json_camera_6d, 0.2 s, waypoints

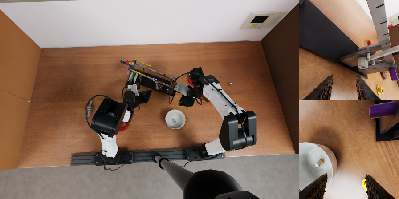R 181 8 886, -36 32 88, 43 -77 46, 47. L -5 -48 959, 64 -52 57, 61 -10 -79, 27. Camera 949, 0 -31 -95
{"right": {"position": [0.181, 0.008, 0.886], "rotation": [-0.826, -0.547, -0.136, 0.435, -0.772, 0.463], "gripper": 0.047}, "left": {"position": [-0.005, -0.048, 0.959], "rotation": [-0.467, -0.849, -0.250, 0.610, -0.104, -0.786], "gripper": 0.027}}

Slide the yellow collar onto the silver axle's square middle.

{"right": {"position": [0.248, 0.011, 0.909], "rotation": [-0.921, -0.371, 0.115, 0.388, -0.874, 0.292], "gripper": 0.048}, "left": {"position": [-0.060, -0.074, 0.942], "rotation": [-0.411, -0.824, -0.390, 0.725, -0.037, -0.688], "gripper": 0.027}}
